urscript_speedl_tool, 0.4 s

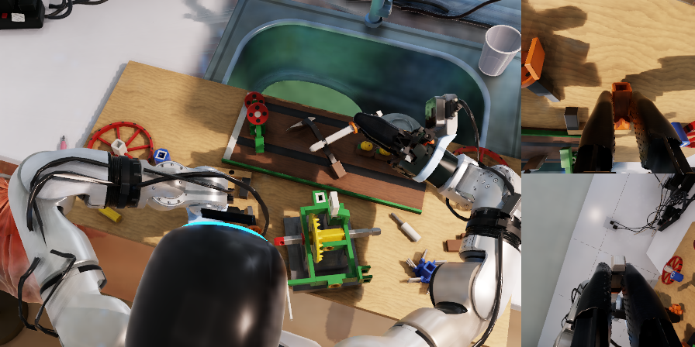R 137 638 422, -85 -25 46, -5 91 40, 9. L -81 816 373, -5 96 26, -100 -7 4, 15. Camera 860, 0 88 47, 100 0 0

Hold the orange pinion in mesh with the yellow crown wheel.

speedl(in_tool([0.000, 0.000, 0.000, 0.00, 0.00, 0.00]), a=5) # right
rq_move(255) # right
speedl(in_tool([0.010, -0.093, -0.149, 0.14, 0.04, -0.21]), a=5) # left
rq_move(255) # left
